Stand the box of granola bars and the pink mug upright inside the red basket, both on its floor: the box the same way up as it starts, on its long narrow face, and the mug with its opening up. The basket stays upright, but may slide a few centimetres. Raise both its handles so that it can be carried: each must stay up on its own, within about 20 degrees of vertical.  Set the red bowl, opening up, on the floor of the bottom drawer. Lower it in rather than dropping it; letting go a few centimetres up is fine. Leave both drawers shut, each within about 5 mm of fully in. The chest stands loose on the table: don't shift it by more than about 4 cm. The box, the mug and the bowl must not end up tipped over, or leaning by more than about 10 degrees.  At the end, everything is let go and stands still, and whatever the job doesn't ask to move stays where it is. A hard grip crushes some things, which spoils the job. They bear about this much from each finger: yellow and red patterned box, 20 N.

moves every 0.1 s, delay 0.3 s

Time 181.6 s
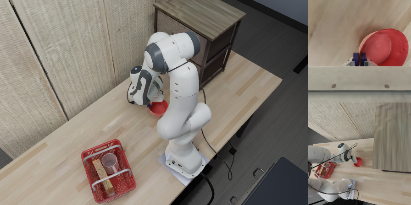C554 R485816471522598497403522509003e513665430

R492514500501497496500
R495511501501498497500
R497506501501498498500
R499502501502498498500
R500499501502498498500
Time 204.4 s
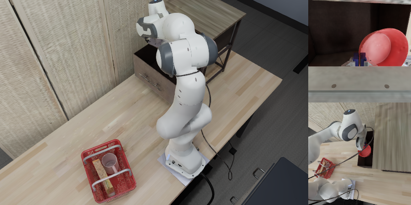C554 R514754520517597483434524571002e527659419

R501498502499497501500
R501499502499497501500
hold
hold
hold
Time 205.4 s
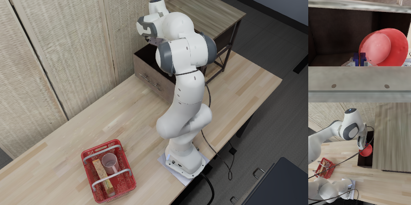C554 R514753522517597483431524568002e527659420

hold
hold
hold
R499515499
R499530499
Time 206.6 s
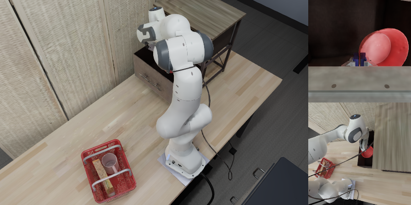C554 R514770522518597481431526567002e524662427

R499550499502502501500
R499550499502501501500
R499548499503501501500
R499536499503501501500
R498531499
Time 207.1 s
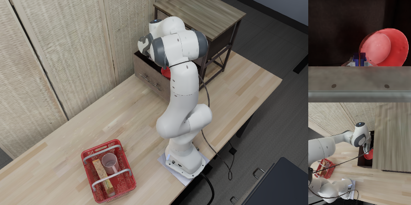C554 R515788522518597481431526568002e521666436

R498525499
R498522499
R498520498
R498518498
R498515498
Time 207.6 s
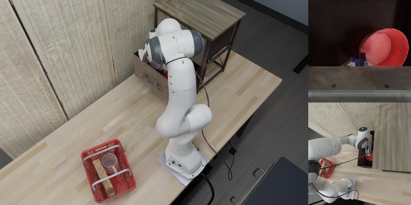C554 R515801522518597481431526567002e518670443

R498513498
R499512498
R499512499
R499511499
R498508499
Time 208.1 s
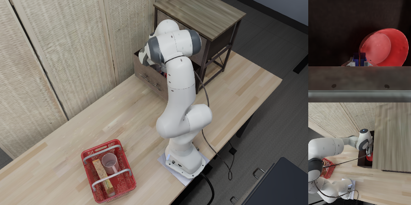C554 R515806522518597481431526567002e518672445

R498505499
R498503499
R498502499
R498502498
R499501497
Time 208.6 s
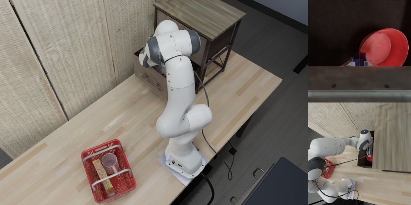C554 R515808522517597481431525568002e517673447

R500501497
R500500498
R500499498
R500498499
R500498499
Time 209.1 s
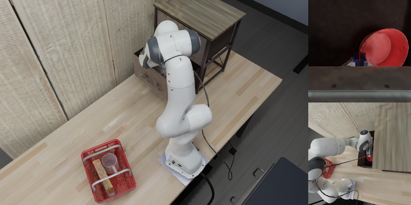C554 R514809521517597483431524569002e517673447

R500497500
R500497500
R500497500
R500498500
hold
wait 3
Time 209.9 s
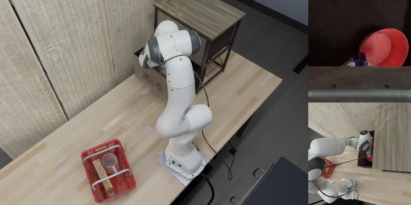C554 R514809522517597483431523569002e517673446

R500500499499500500528
R500500499499500500528
R500500499499500500516
hold
hold
hold
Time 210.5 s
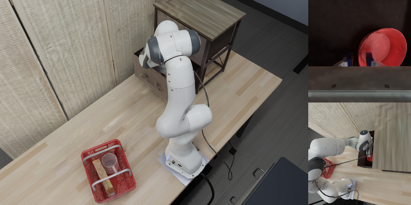C554 R514809521516597483431524569029e517673446

hold
hold
hold
R500475501
R500452501
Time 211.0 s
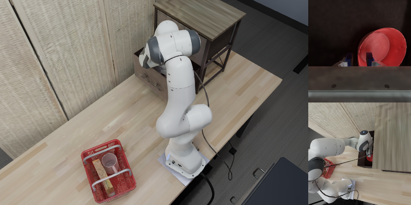C554 R514809521517597483432524569029e518672445

R500430502
R500418503
R502415500506498497500
R505418497511497495500
R503423491515497492500
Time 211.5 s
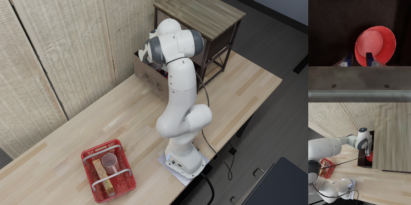C554 R514793521516597481432524570029e520668438

R499426483517497490500
R488445473517498490500
R478463466517498491500
R472478462516498492500
R479490471511498495500
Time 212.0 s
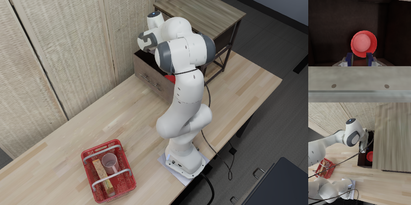C554 R513761519525597499432518571029e527658416

R478498473511498496500
R476501475512498496500
R470503473513498495500
R473503478511498497500
R472506477512497497500
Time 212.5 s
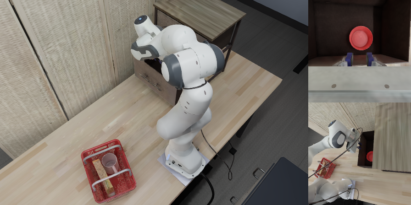C554 R504757507533594511433515572029e531656402

R472509477514497497500
R469512474515497496500
R474510480512497498500
R481521488512497498500
R488531496513497498500
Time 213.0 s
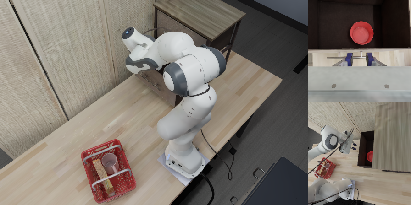C554 R495759498539589522433511573029e531656396

R492543499514496497500
R492538501510497498500
R498538509508497499500
R504537520507497499500
R506533523507497500500
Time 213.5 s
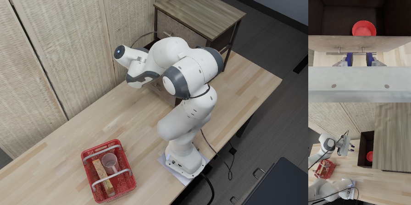C554 R492770493544582537431505573029e529656398

R513526528504498501500
R517518532502498502500
R514510531501498503500
R516506536501498503500
R518505539500497503500
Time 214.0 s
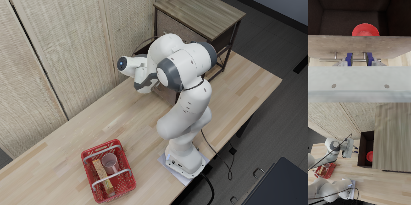C554 R499778498547578542431503572029e526656405

R517505536500497502500
R522505541499497502500
R525505544499497501500
R522505540499496501500
R524505543499496501500
